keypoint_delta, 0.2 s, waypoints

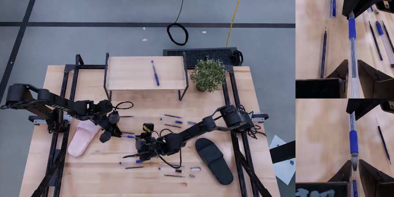R -43 1010 238, -67 62 41, 11 -47 88, 7. L -132 1005 251, 64 64 -42, -11 -46 -88, 9. Camera 1051, 1 91 41, 100 -1 0

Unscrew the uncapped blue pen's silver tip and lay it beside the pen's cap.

R509502497501494509499499496 L501501502501500505499493488
